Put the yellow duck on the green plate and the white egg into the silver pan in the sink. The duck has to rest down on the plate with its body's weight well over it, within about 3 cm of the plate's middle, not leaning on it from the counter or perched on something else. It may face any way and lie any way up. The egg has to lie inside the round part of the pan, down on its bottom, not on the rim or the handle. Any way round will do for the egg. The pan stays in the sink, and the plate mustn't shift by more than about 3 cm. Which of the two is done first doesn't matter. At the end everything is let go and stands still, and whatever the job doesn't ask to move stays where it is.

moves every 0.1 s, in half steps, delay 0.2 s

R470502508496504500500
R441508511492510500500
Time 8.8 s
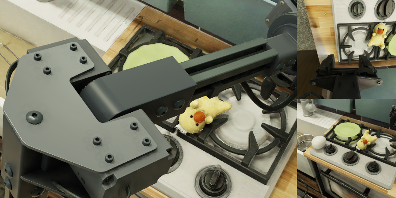C558 R546622327499599513418492557056

R449504513494504498500
R445502517492502498500
R435504517490510499500
R431504520492506498500
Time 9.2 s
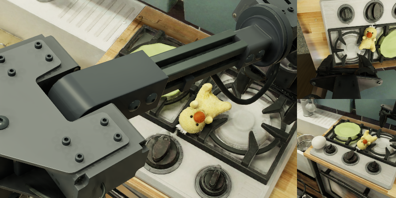C558 R537622328500600508423495563056

R449504517494500498500
R462514510494502498500
R466522508494506498500
R468522506494504500500
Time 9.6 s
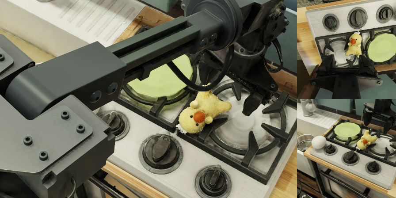C558 R527623332501600504426498567056

R474518505
R480516503496502498500
R488512501
R492512500
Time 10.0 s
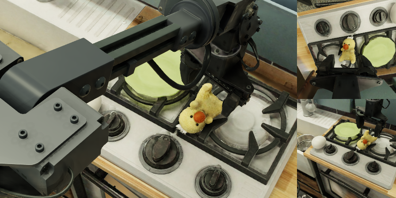C558 R522626333501600502428500570056

R496516498
R496520496
R496522496
R496520496
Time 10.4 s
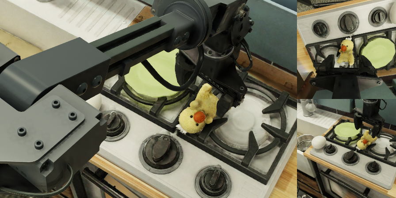C558 R521627333502600503428500569056

R496516498
R498510496
R498510496
R498510498
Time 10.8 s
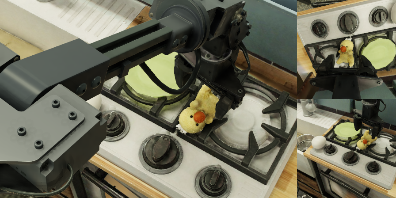C558 R521629334503600504428500569056

R498510496
R498510496
R498510498
R498510498
R498510496
R498510496
R498510496
R498510498
R498510498
R498510496
R498510498
R498510496
R498510496
R498510498
R498510496
R498510496
R498510498
R498510496
R498510496
R498510498
R498510498
R500532494
R501554490
R497556490494502504500
R498546492494502504500
R498536494
R498530492
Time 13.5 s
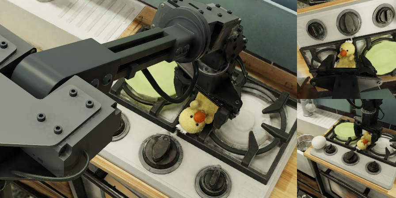C558 R521636334503600503428500570056

R498518494496500502460
R498514494496500502460
R498512494496500502472
R498510494496500500479
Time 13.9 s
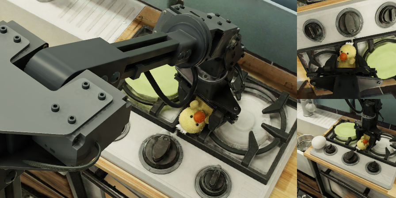C558 R521638333503600502428500570035

R498510494496500500480
R498510494496500502480
R502492496
R504474500
R502456498
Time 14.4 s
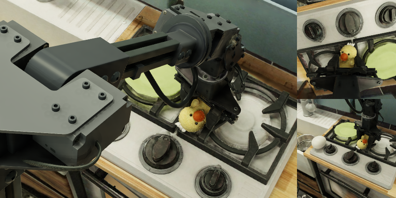C558 R521638333502600502428500570033

R502442500
R502460500
R504486500
R502500496
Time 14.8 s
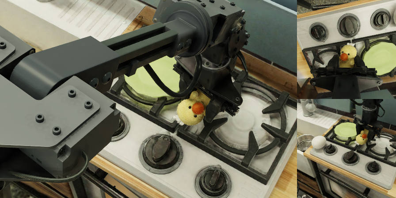C558 R521630333501600500428500569033

R502500496
R502500496
hold
hold
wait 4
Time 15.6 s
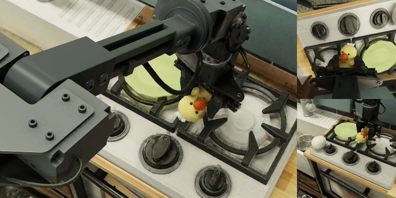C558 R521630333501600500428501569033

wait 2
R479500523500510500490
R460500544500520500490
R462502538500510500490
R458506538500508500490
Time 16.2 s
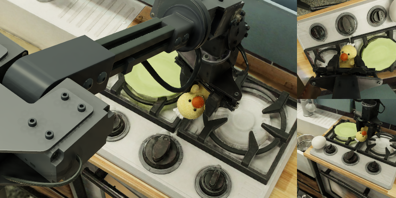C558 R518629336502600501436501577033

R450510547498518500490
R447510553498516502490
R450522545498510502490
R460536536498508502490
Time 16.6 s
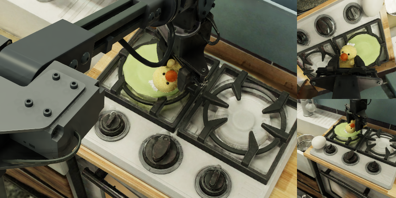C558 R509629345502600501447500585033

R475538521
R487536513
R494526506
R496522502
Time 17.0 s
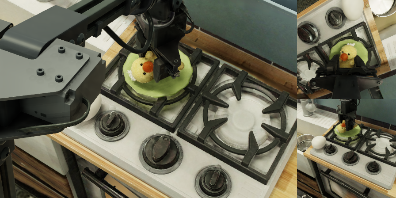C558 R506634348501600500449501586033

R496516500500500500523
R496510500500500500523
R494508502500500500517
R496508502
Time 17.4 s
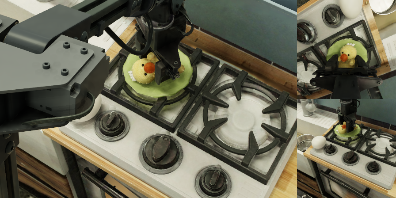C558 R506635349502600500449500586052

R496508500
R496508500
R496508502
R498488504
R500468506
R498448504
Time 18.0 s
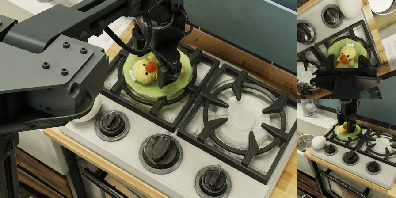C558 R506635349502600500449501586054

R498432506
R498454504
R498484504
hold
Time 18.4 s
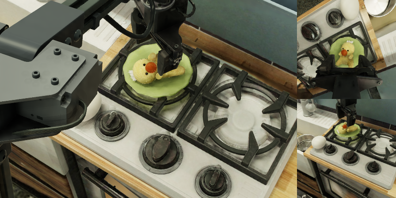C558 R506625349501600499449501586054

hold
R496502500
hold
R473502489496500500500
R451502479494498498500
R432502472494496496500
R426504470492496494500
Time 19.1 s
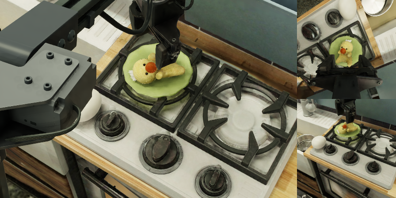C558 R502624348502600499450502587054

R437502475494494496500
R439504475494494496500
R440508473494496496500
R445508475496494498500
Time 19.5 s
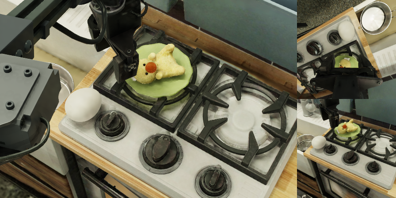C558 R490625343505600493451509587054

R461506484
R475514487498498498500
R481520489496498498500
R485522489
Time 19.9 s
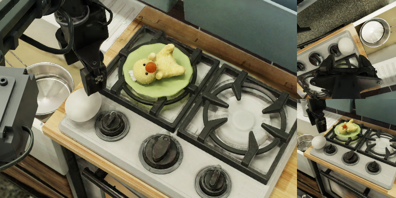C558 R482626339507599490450512586054

R488522493498498498500
R490518493
R492518494
R498520496
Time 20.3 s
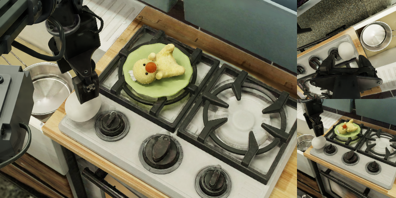C558 R480628338508599489449513585054

R498522496
R500522494
R498516494
R498512496
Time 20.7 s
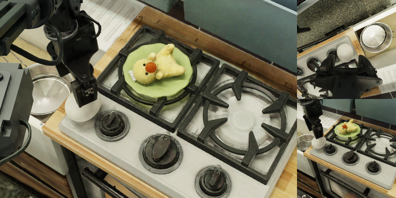C558 R480631338508599490449513585054

R498510496
R498508498
R498508498
R500510496
R498510496
R498508498
R498508498
R498510496
R498508496
R498508498
R498508498
R498508496
R498508496
R498508498
R498508498
R500508496
R498508498
R498510498
R498508498
R498508498
R498508496
R498508496
R498508498
R504526494
R507546488
R507548486
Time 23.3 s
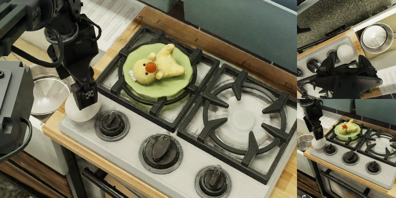C558 R480632338508599491449512585054

R503540488
R502530492
R502524492
R502516494498500500475
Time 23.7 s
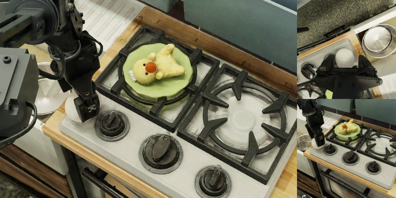C558 R480639337508599490448513585054

R502510496498500500475
R502508496498500500486
R502508496498500500488
R502508496498500500488
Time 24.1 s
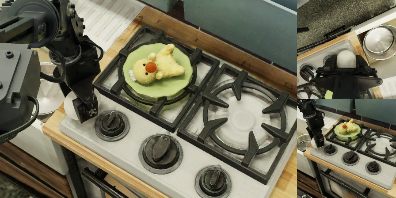C558 R480640336508599490448513584042

R502508496498500500488
R502490500
R502474504
R502454502
R502440504
R502458504
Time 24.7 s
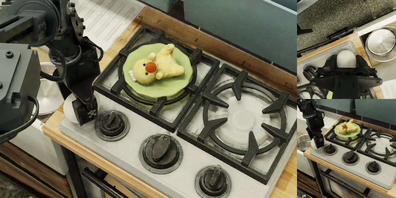C558 R480635335509599485449517584042

R502486502
hold
hold
R477508517502500504490
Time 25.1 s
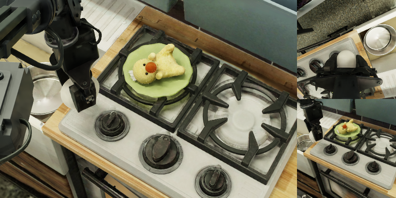C558 R480631336509599487449516585042

R454516536506500506490
R464512532506500504490
R456522530504496504490
R448526541506500506490
R438532545506498506490
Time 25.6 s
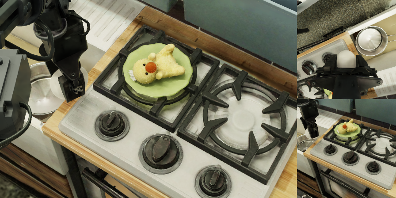C558 R475632341507599492449511585042

R457526526504496504490
R469542518504498504490
R473562517506500506490
R473568515504500506490
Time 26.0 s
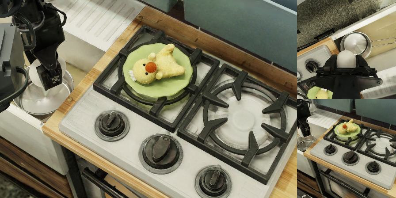C558 R467637348504600497448504585042

R482566505
R492564498
R496552494
R494540494
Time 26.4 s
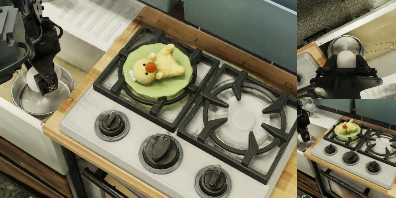C558 R464648352502600502448500585042

R496528494
R496524492
R496516494500500500514
R496512494500500500508
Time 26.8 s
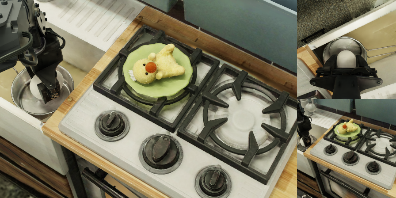C558 R464653353502600501448500585042

R496508494
R496508494
R496508494
R496508494
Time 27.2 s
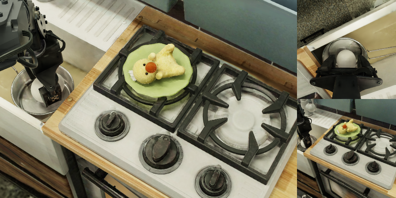C558 R464654352502600502448499585050

R496486498
R494462504
R496428502498500500505
R496396504502500502505
R496390508
R496400506
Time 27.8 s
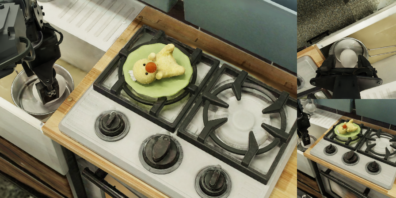C558 R464643351502600497448504585054

R496444504
R496482504
hold
R496502498
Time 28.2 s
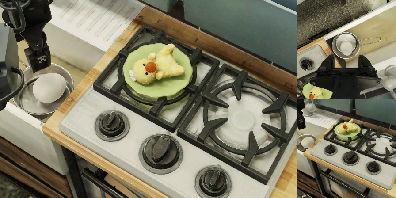C558 R463630352501600499448501585054

R498502498
R496502498
R496502498
R496502498
hold
R496502498
hold
R496502498
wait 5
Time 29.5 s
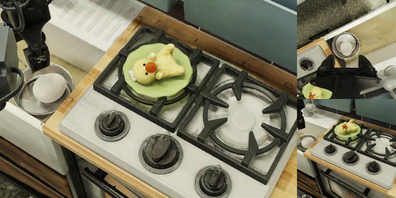C558 R463630352501600499448501585054

hold
hold
hold
hold
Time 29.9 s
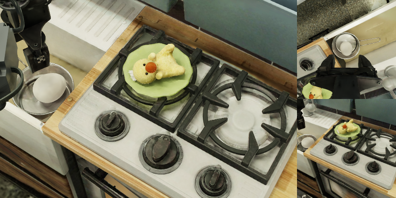C558 R463630352501600499448501585054

hold
hold
hold
hold
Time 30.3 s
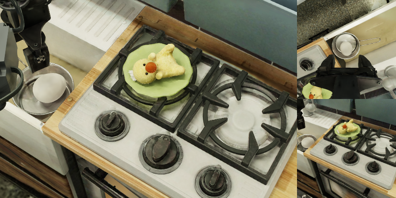C558 R463630352501600499448501585054

hold
hold
hold
hold
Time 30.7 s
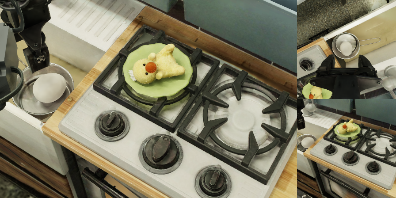C558 R463630352501600499448501585054

done
